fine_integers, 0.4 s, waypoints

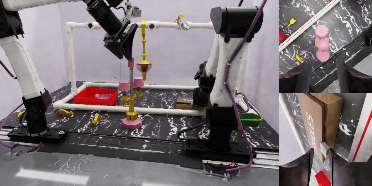R 329 -266 48, 77 -7 -63, -63 5 -78, 31. L 129 13 281, 53 -46 -71, -61 -79 6, 48. Camera -589 -155 383, 94 15 -31, 16 -99 0
32892,-26607,4754,-16316,17732,-8468,3112,12904,1306,28071,25254,-8306,10073,4803

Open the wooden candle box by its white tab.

33909,-26735,8651,-15664,17164,-9110,3112,12902,1303,28073,25254,-8302,10084,4836
